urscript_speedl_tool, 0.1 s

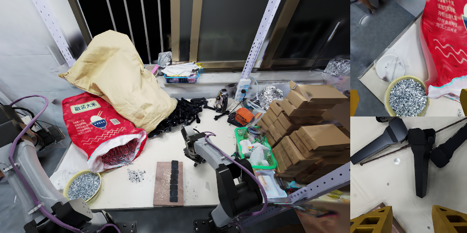R 101 738 402, 12 96 25, 82 4 -56, 34. L -501 472 312, -42 79 45, 72 0 69, 93. Camera 827, -1 72 69, 100 1 0

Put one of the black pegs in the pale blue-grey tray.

speedl(in_tool([-0.002, 0.005, 0.036, -0.05, -0.01, -0.01]), a=5) # right
rq_move(161) # right
speedl(in_tool([0.000, 0.000, 0.000, 0.00, 0.00, 0.00]), a=5) # left
rq_move(0) # left
